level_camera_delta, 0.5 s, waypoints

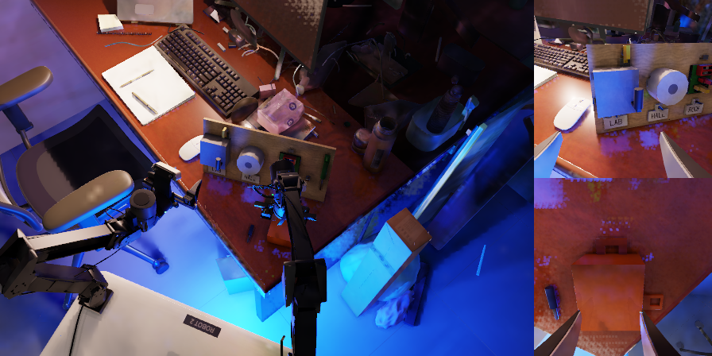R 49 1164 549, 2 99 10, 96 1 -26, 54. L -224 1075 640, 50 21 84, 87 -6 -50, 86. Camera 1244, 0 86 51, 100 0 0

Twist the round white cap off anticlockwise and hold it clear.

R525461506559497488471 L658536539536470491499
